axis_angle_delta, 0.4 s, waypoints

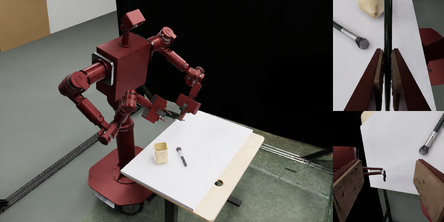R 420 -62 296, 34 63 -70, -14 -70 -70, 44. L 409 99 183, -13 -57 -81, -99 9 10, 5. Base. Camera 1251 -1191 1293, -49 66 -56, 81 59 0

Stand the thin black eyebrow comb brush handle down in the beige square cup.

right position: 0.2 2.0 -1.6; rotation: 0.69 0.73 -0.03 1.6; gripper: 4.4
left position: 3.2 -3.6 0.7; rotation: -0.77 -0.31 -0.56 12.1; gripper: 0.0
base: 0.0 0.0 0.0
